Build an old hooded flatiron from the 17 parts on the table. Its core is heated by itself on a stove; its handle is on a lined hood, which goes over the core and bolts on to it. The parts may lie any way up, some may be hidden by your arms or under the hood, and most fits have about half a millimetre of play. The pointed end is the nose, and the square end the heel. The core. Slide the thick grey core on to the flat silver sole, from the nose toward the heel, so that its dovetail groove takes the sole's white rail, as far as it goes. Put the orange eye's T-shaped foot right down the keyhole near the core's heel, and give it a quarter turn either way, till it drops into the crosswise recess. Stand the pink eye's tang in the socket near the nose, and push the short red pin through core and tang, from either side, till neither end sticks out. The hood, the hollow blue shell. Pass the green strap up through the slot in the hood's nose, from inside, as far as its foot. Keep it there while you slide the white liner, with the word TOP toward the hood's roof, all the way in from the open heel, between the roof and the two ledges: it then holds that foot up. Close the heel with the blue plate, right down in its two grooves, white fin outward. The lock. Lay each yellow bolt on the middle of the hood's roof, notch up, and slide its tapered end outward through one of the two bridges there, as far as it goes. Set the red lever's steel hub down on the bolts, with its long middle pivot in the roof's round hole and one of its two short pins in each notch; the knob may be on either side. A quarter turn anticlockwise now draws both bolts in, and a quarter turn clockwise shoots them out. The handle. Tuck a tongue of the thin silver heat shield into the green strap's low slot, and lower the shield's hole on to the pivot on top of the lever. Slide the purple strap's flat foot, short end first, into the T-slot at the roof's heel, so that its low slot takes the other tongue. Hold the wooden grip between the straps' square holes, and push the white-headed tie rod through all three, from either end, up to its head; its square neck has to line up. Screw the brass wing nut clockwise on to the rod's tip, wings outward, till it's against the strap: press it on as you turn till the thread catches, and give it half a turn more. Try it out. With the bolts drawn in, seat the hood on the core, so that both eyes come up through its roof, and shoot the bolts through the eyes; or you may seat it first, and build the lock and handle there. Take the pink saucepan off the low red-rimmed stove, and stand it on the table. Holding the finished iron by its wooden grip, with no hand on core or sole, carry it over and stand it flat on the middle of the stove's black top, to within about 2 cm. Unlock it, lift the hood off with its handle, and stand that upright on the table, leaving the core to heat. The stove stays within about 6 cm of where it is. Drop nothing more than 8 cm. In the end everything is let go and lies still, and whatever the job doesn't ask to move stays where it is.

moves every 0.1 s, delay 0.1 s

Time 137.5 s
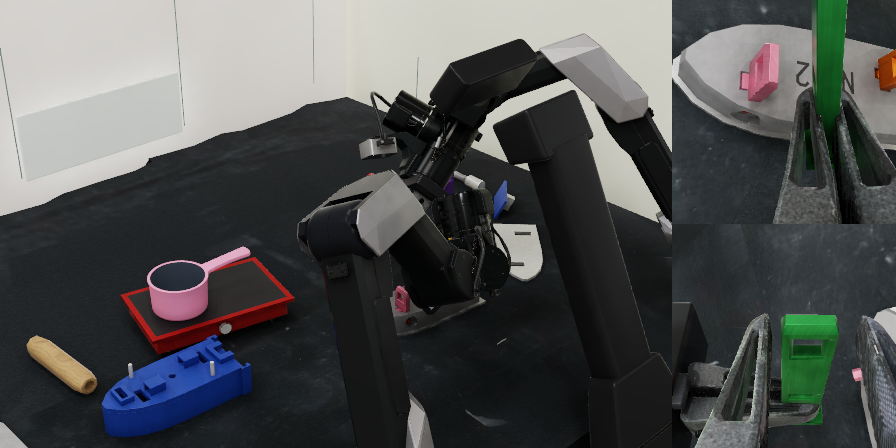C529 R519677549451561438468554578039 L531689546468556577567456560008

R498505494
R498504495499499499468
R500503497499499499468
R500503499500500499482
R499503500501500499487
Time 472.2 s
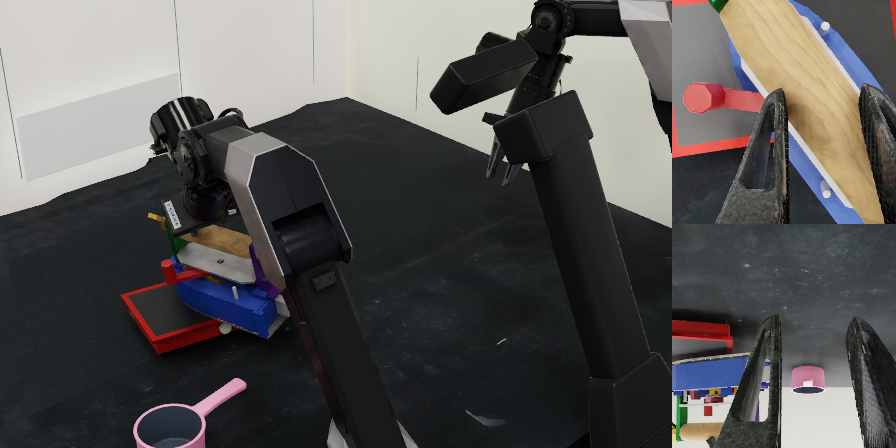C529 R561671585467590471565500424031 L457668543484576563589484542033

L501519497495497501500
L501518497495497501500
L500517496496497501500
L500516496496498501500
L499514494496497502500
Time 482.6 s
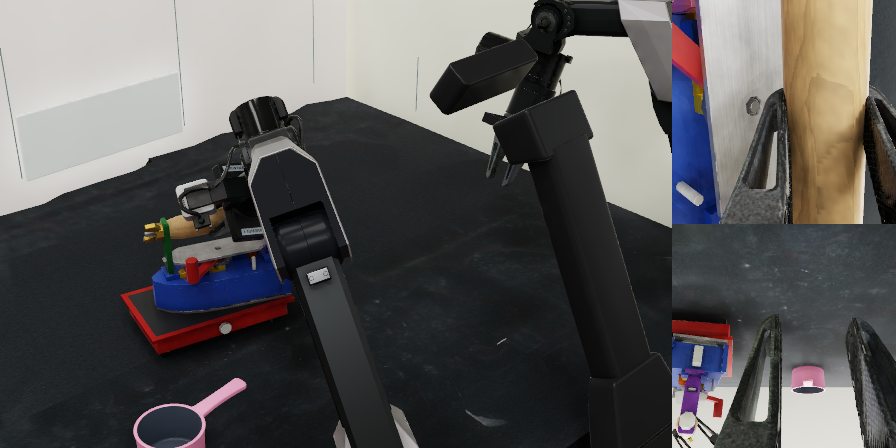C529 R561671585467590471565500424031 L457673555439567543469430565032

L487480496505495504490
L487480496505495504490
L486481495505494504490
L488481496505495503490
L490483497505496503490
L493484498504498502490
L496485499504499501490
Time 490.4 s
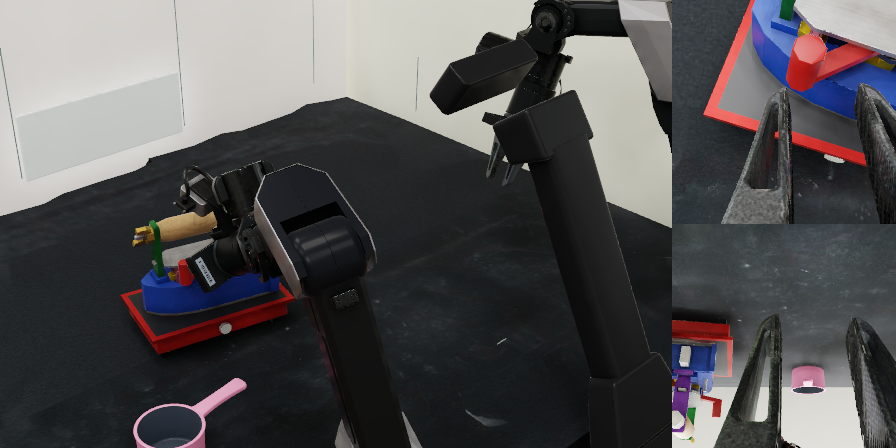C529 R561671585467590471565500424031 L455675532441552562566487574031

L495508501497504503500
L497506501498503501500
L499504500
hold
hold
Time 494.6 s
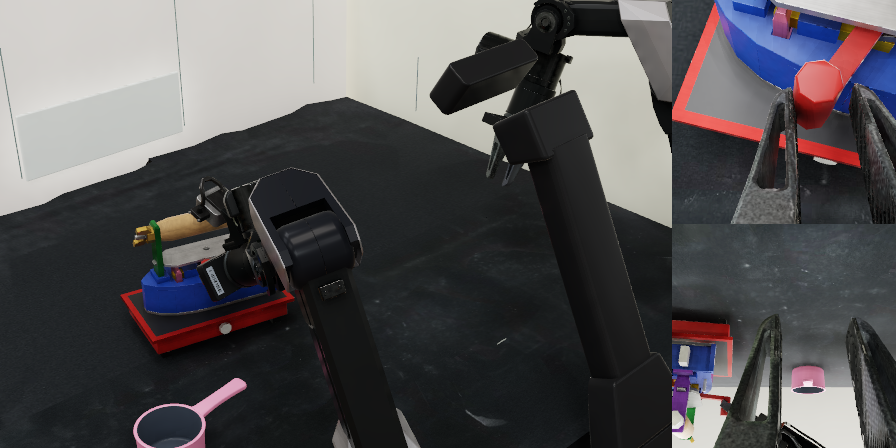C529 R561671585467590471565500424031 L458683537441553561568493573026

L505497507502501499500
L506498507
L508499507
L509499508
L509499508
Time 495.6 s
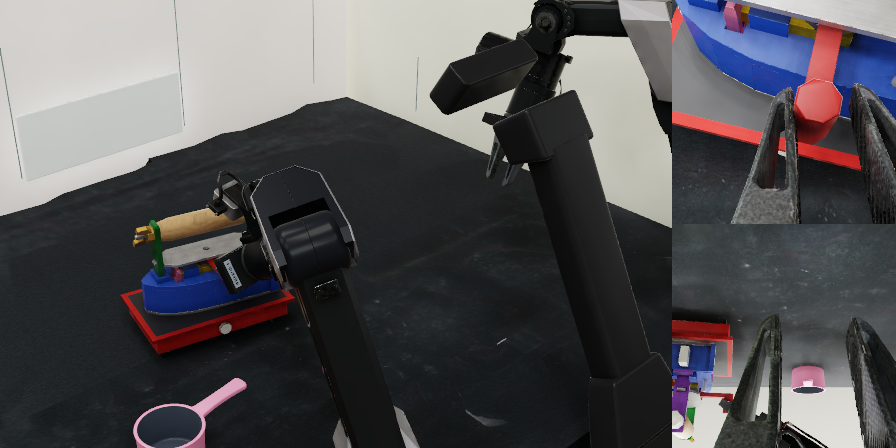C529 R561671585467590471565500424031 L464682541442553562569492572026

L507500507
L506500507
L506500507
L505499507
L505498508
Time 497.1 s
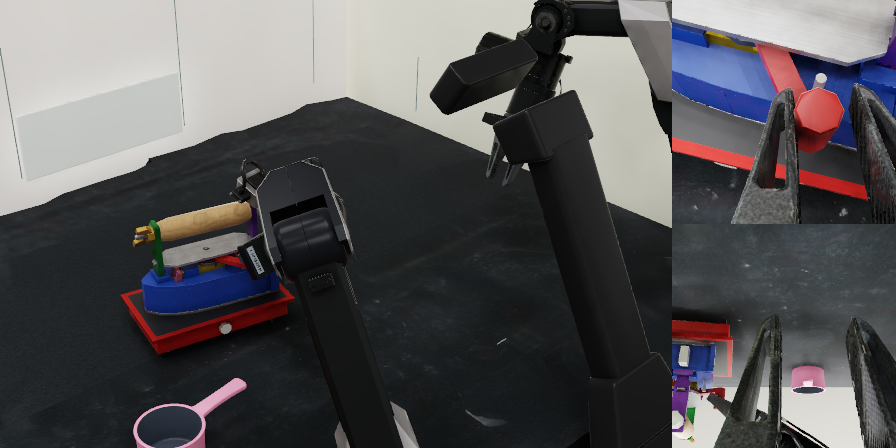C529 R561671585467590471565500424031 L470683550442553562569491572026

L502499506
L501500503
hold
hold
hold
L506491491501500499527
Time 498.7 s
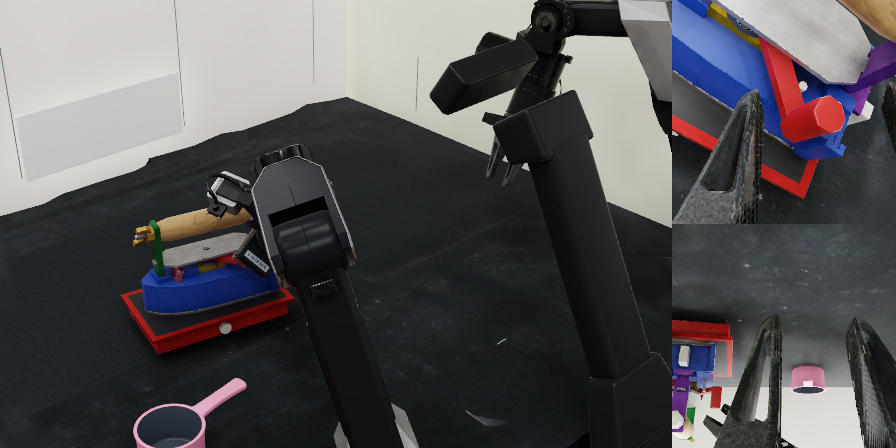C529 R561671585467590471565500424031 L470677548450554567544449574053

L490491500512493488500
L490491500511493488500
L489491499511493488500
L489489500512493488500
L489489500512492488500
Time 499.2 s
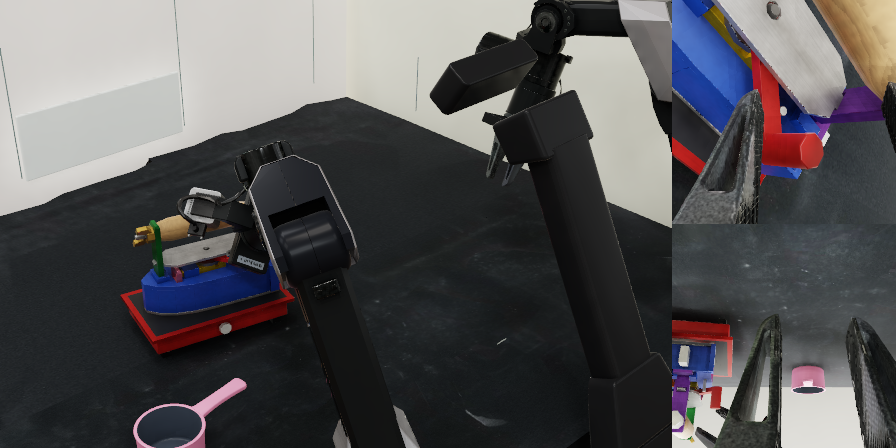C529 R561671585467590471565500424031 L465675549454552572517426565053

L490490501512493488500
L490491500512493488500
L493493499507496494500
L493493500506496494500
L493493501509495490500
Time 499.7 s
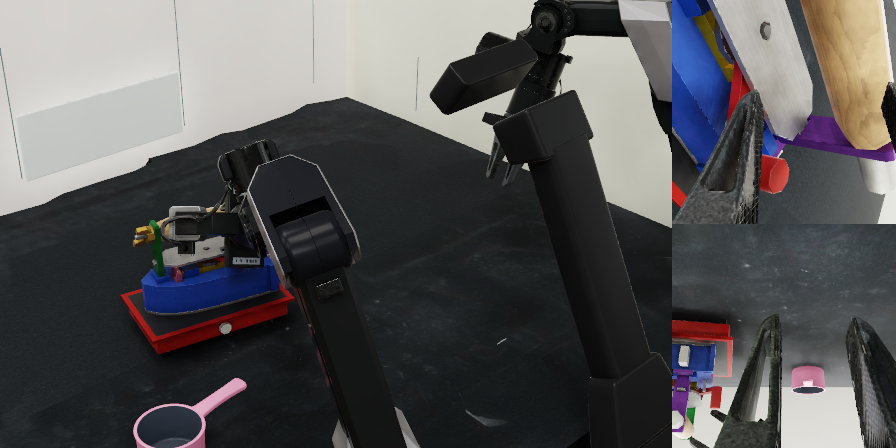C529 R561671585467590471565500424031 L463673550456549575495415553053

L493494500507496493500
L493495500507496494500
L493494501509495491500
L493495500507495493500
L495495499503498497500
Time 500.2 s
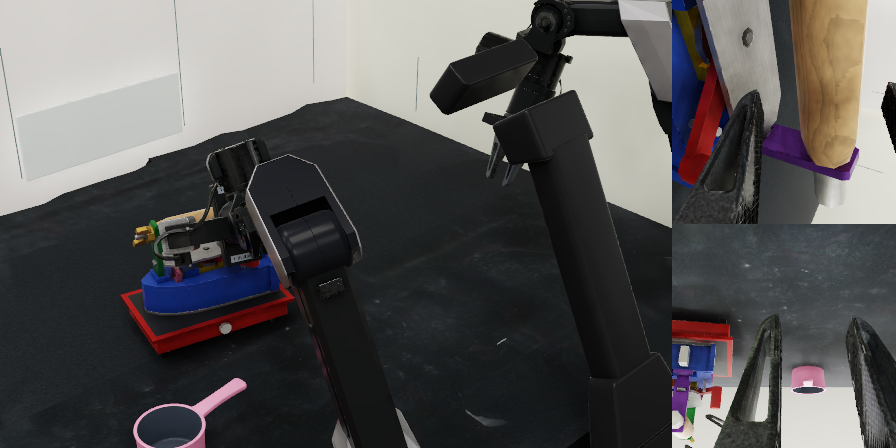C529 R561671585467590471565500424031 L460671550457547577479412542053

L498496500
L498497500
L499498499
L499498499
hold
L496503505
L493506510501499501500
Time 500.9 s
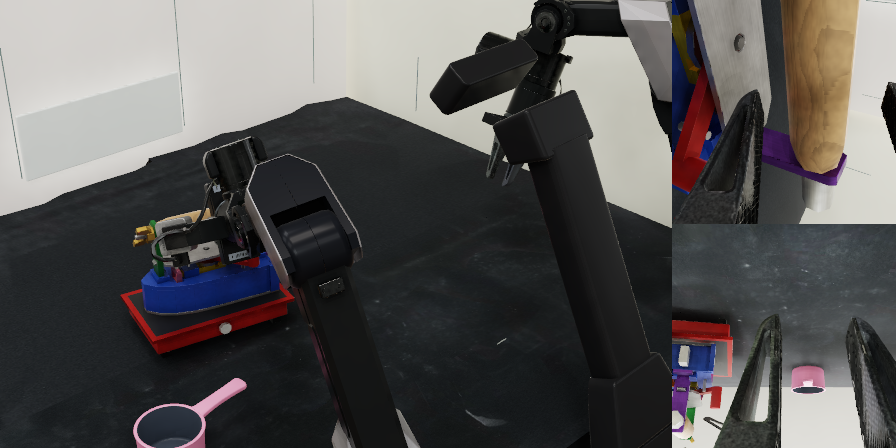C529 R561671585467590471565500424031 L459670551457546578477411540053

L493508512
L496509508
L496506506
L496504506
L496505507
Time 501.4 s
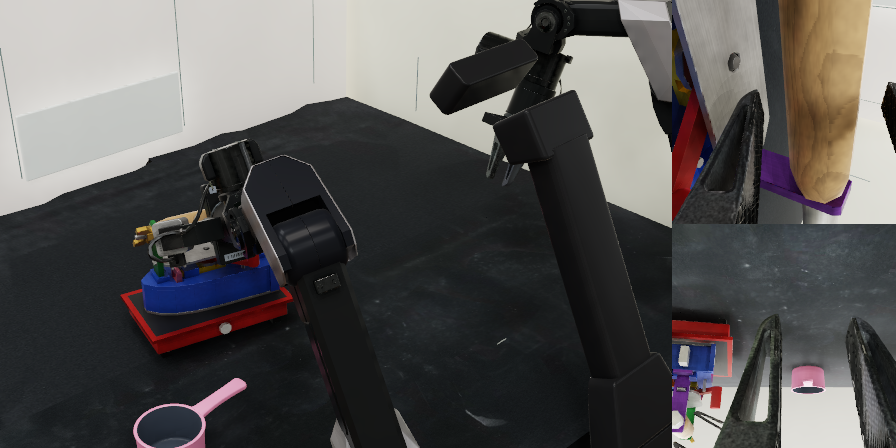C529 R561671585467590471565500424031 L457672554456545578477411539053

L496506507
L497504505
L497503504
L497503505
L498503503499500500461
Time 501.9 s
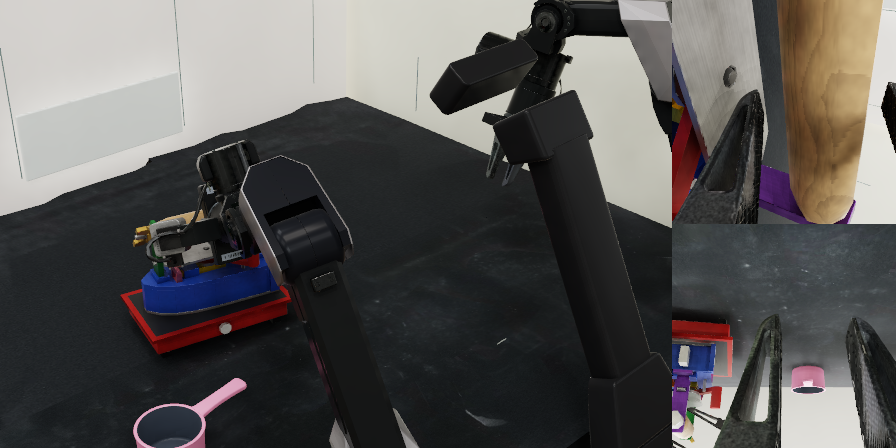C529 R561671585467590471565500424031 L456674557456545578478411539053

L499503502499501499461
L499501501500500500475
L499501500500500500482
L500502500500500500482
L500502500500500500482
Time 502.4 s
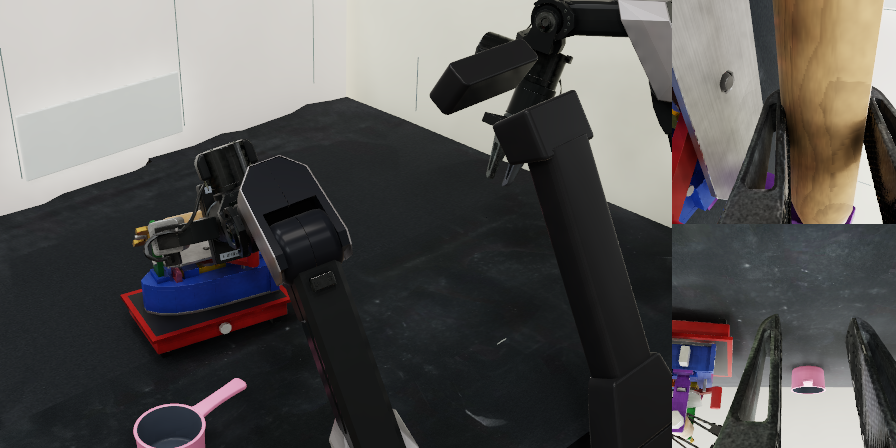C529 R561671585467590471565500424031 L455674557457545578477411539032

hold
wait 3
L500495501
L501489501
L501485500
L500481499
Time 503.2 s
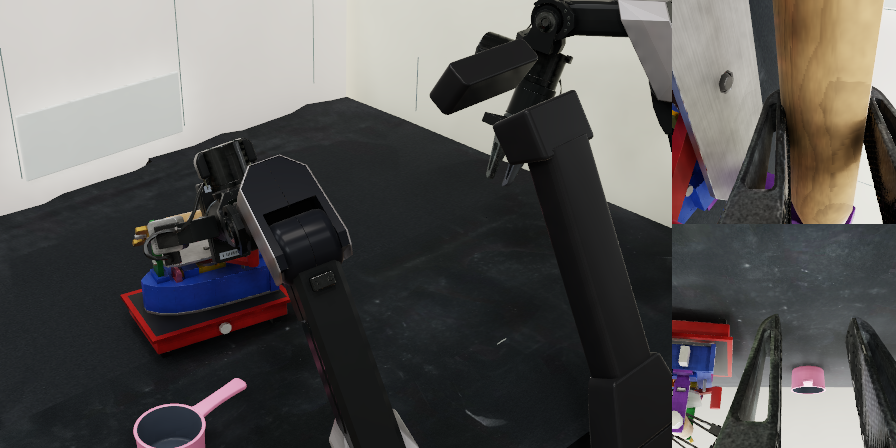C529 R561671585467590471565500424031 L455674557457547577477412541032

L500478499
L500473500503500502490
L500469500504500502490
L500464500505500503490
L499465501506499503490
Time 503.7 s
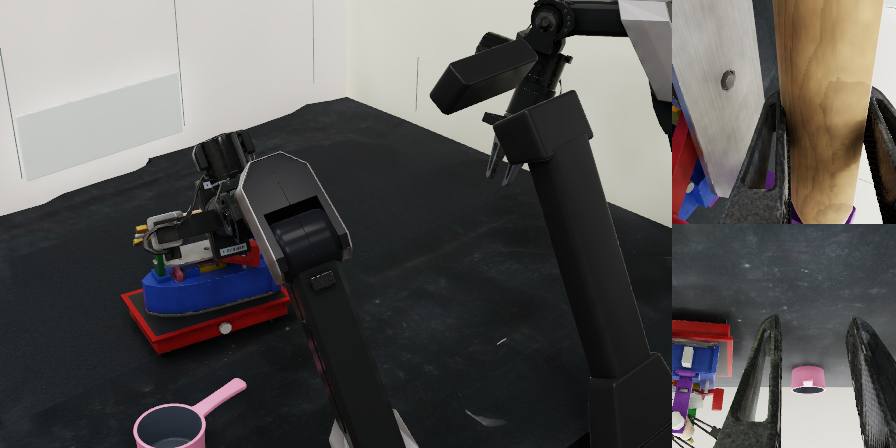C529 R561671585467590471565500424031 L456674557459552575475415546032

L498466501507499503490
L498467501508499503490
L498468501508500503490
L498468501508500504490
L497469500507499504490
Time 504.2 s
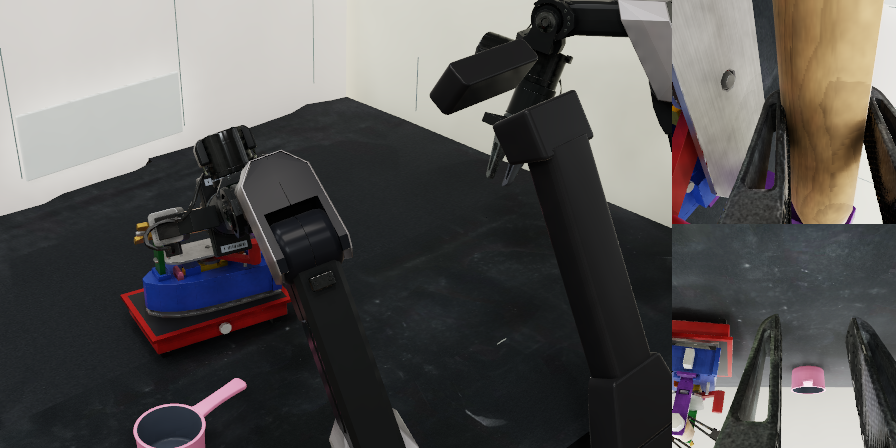C529 R561671585467590471565500424031 L456672557458552574475415546032

L497472500507499503490
L497479501505499502490
L498489501503500501490
L500497501
L501503500
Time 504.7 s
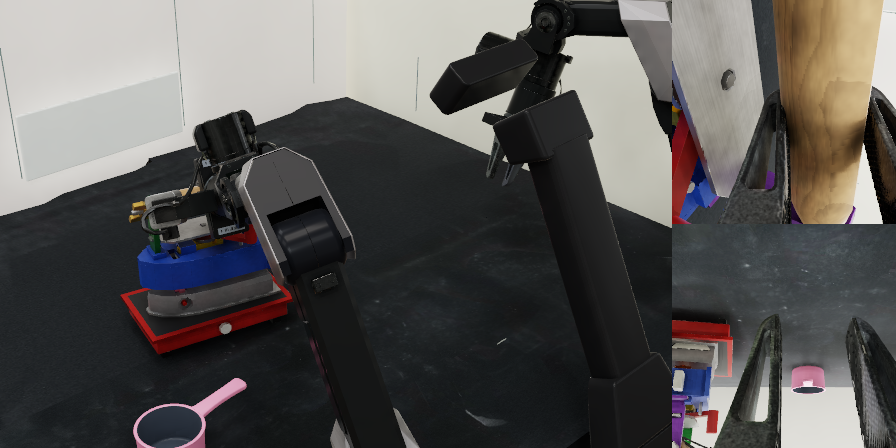C529 R561671585467590471565500424031 L455665557456546577477411540032

L501503500
L501503500
L501493500
L500483499
L501474499
L502469498
L515477491
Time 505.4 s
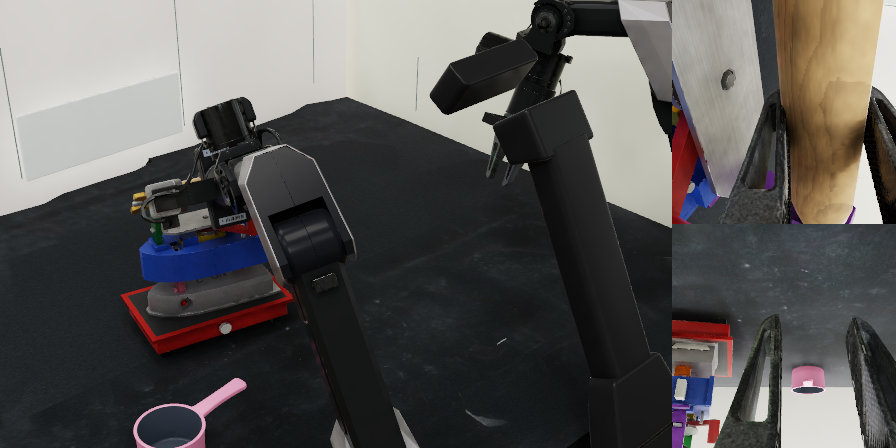C529 R561671585467590471565500424031 L456659557458548577477412542032

L527486485
L523494487
L523498486
L526498483
L529499484
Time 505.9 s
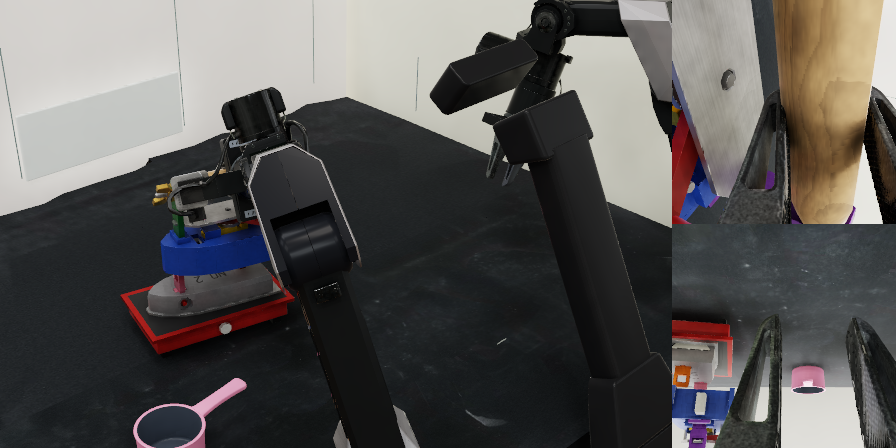C529 R561671585467590471565500424031 L466656552456547577477412541032

L528504485
L527510484
L526513486
L525519487
L525521487
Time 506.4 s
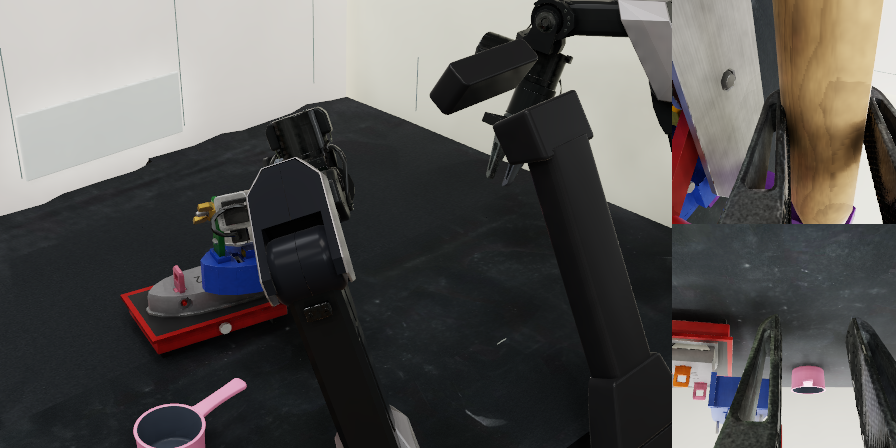C529 R561671585467590471565500424031 L481660544457546578478411540032

L524521488
L523526490497501499490
L521527491
L520527492
L514521495
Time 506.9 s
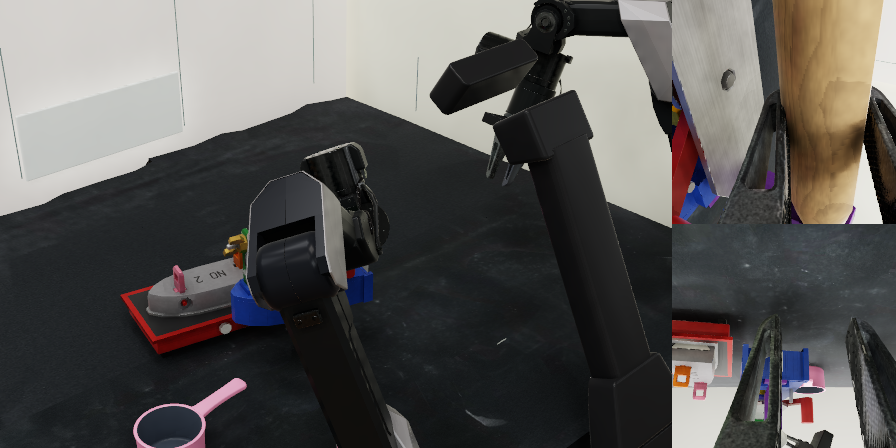C529 R561671585467590471565500424031 L491669539457546578477411539032

L509522498
L505521499
L505522499
L506522499497501500490
L505519499
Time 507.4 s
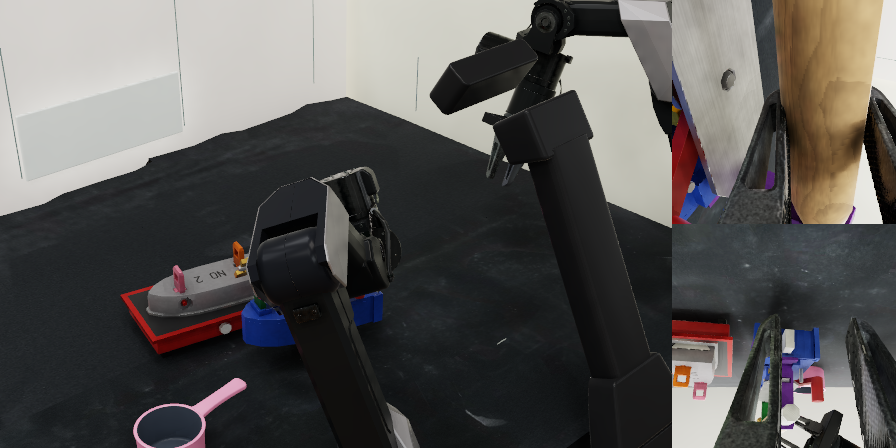C529 R561671585467590471565500424031 L493674538457546578477411539032

L503517499
L503516499
L504515500
L504515500
L503513500
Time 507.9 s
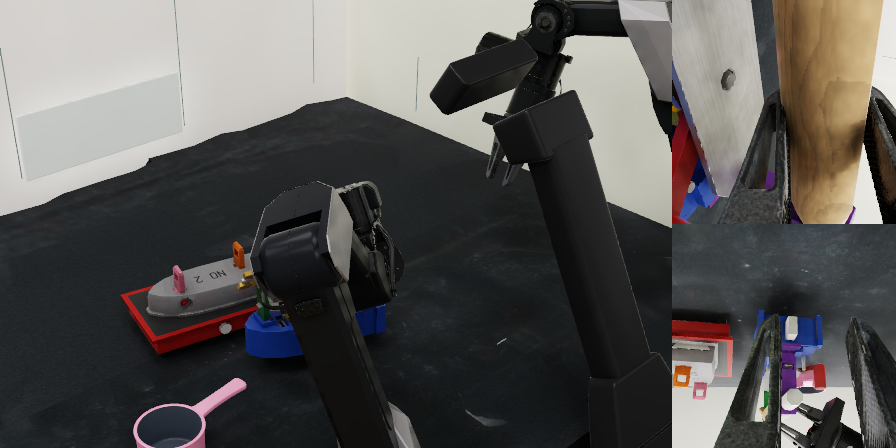C529 R561671585467590471565500424031 L493679537457546578477411539032

L502511499
L502508499
L502507500
L502507500
L502507500
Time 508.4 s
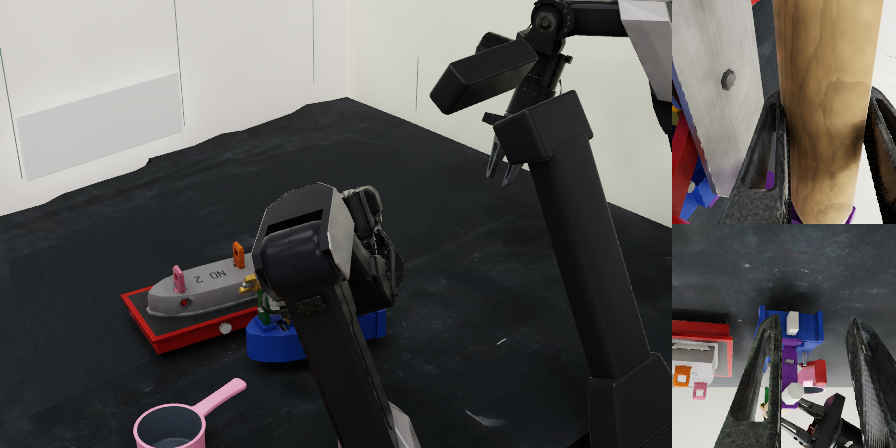C529 R561671585467590471565500424031 L494680537457546578477411540032

L501505500
L501503500
hold
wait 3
L500504500
L500508500
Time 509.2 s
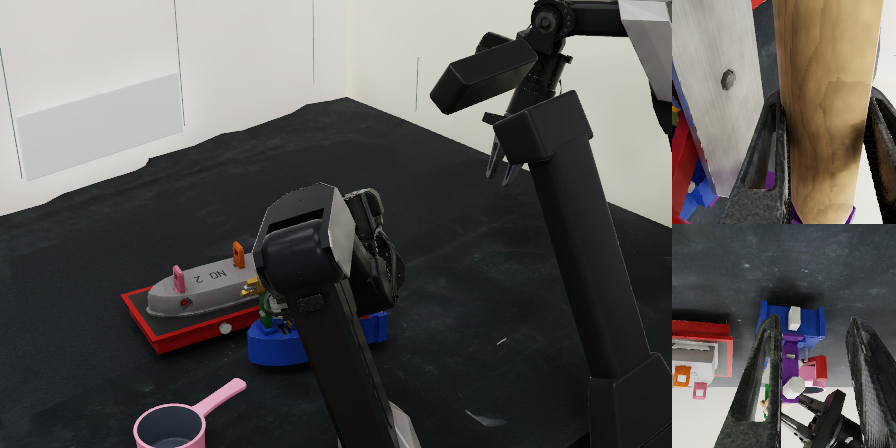C529 R561671585467590471565500424031 L494682537457547577477412541032

L500510500
L500510500
L500507500
L500506500
L500504501
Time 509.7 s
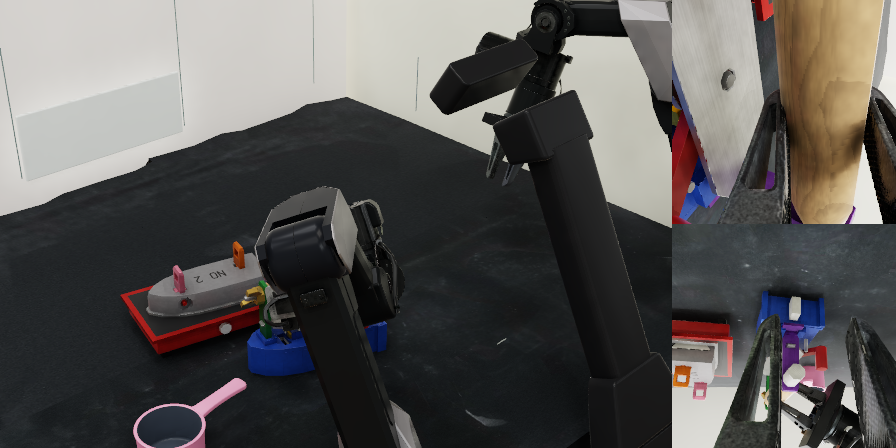C529 R561671585467590471565500424031 L494686537457547577477412541032

L500505501
L501506500
L501508499
L501508499
L502507500
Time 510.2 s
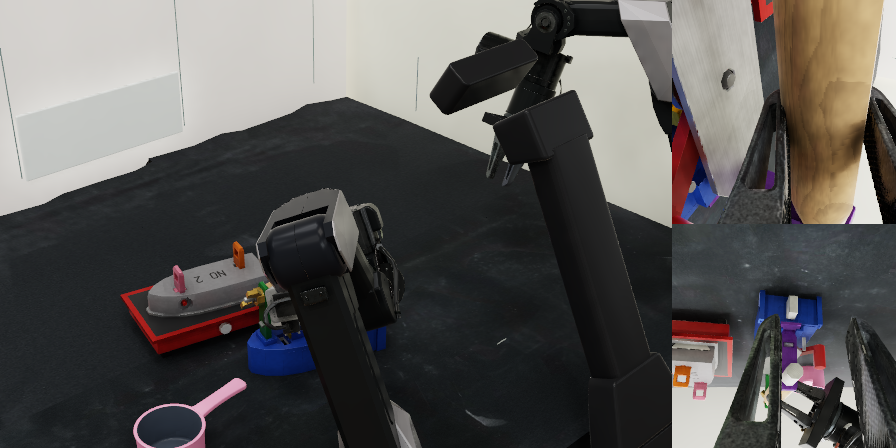C529 R561671585467590471565500424031 L494686537457545578477411539032

L502507499
L502507499
L502507499
L502507499
L502507499
L502507499
L502505499
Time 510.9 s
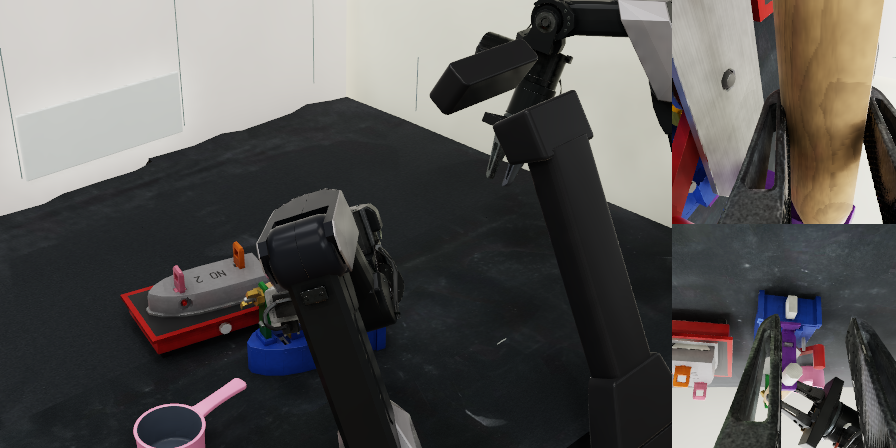C529 R561671585467590471565500424031 L494686538457545578477411539032

L502504499
L502504499
L501504500
L501503500
L501503500
L501503500
L501503500
L501503500
L501503500
L501503500499500500519
L501503500499500500519
L501502499499500501514
L498495499
L498495499
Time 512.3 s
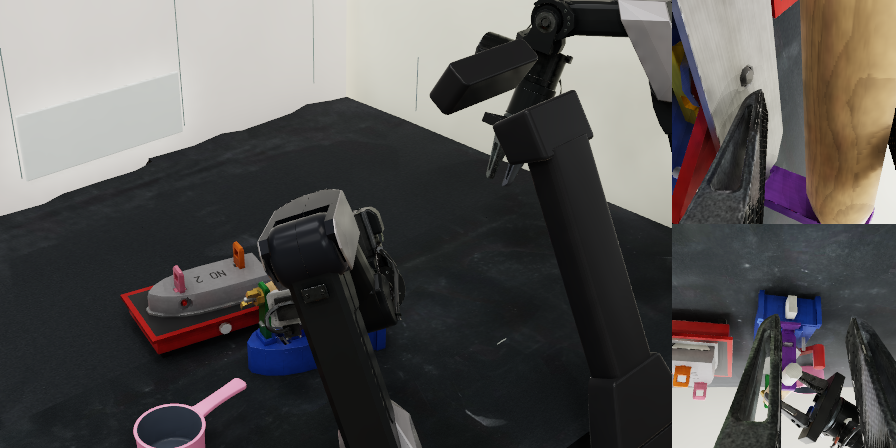C529 R561671585467590471565500424031 L495688538458547577477412541050

L498496499
L499497500
L505490490
L511484481
L511477478
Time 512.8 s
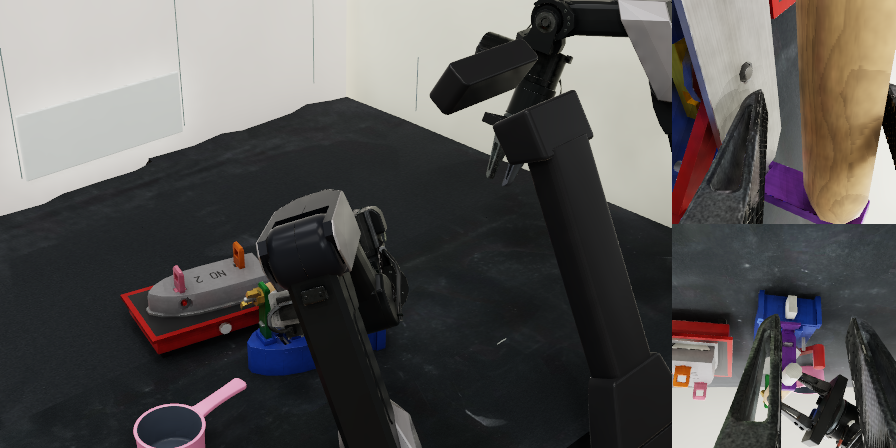C529 R561671585467590471565500424031 L496685534456547577477412541050

L508474479
L500468484
L494464489
L490459493503499499500
L490459493503499499500
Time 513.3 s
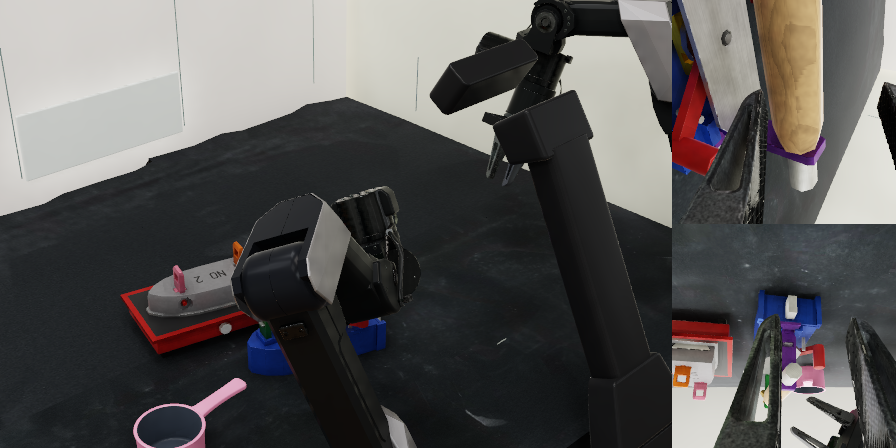C529 R561671585467590471565500424031 L497673527457548576478412543050

L493473496
L496486498
L499496500
hold
hold
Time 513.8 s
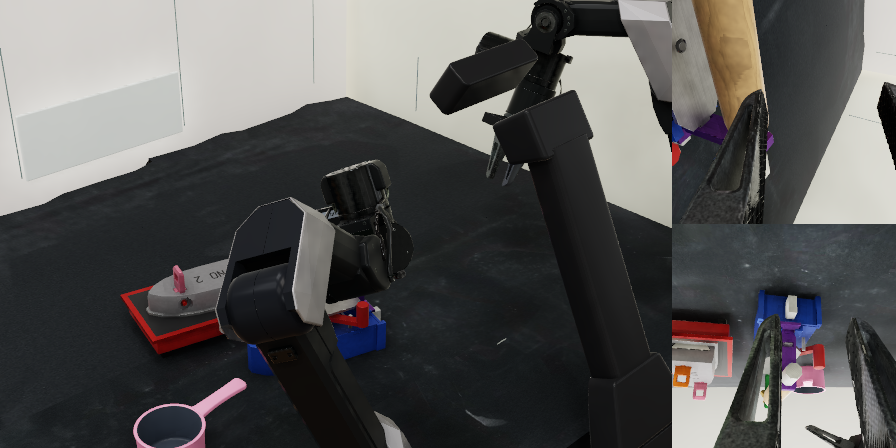C529 R561671585467590471565500424031 L495666526457547577477412541050

hold
hold
hold
hold
hold
hold
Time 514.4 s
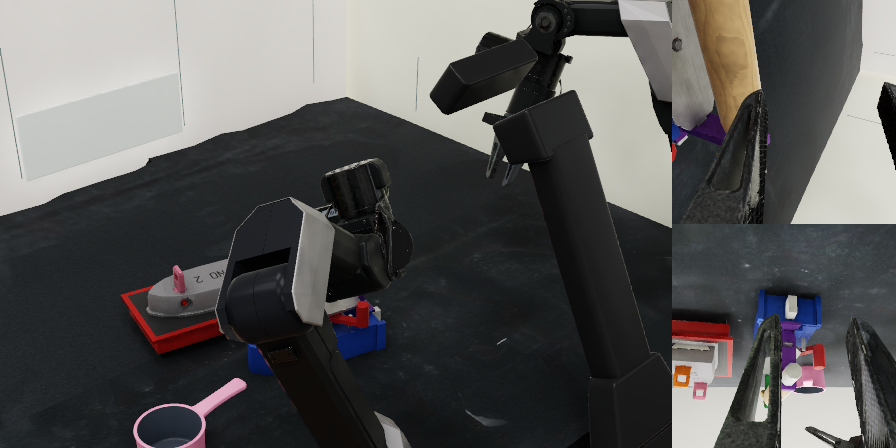C529 R561671585467590471565500424031 L495666526457547577477412541050

hold
hold
hold
hold
hold
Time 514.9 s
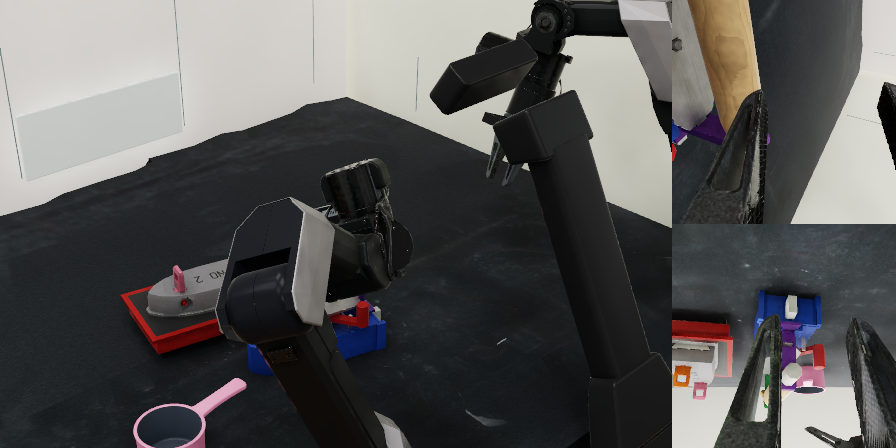C529 R561671585467590471565500424031 L495666526457547577477412541050

hold
hold
hold
hold
hold
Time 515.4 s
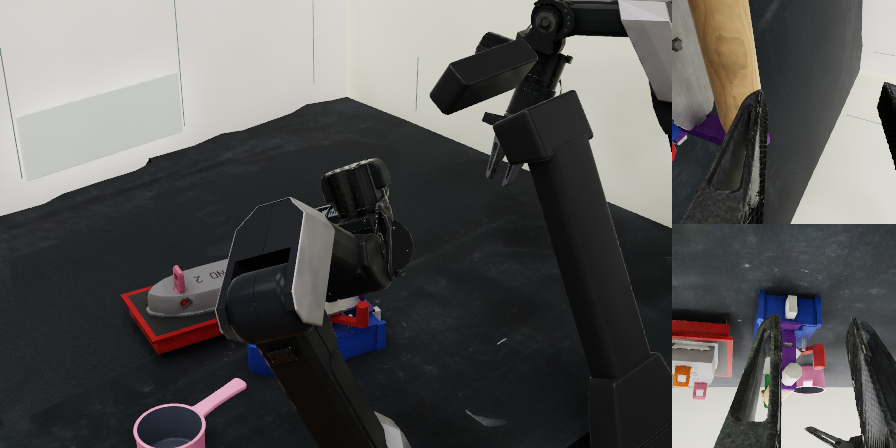C529 R561671585467590471565500424031 L495666526457547577477412541050

done
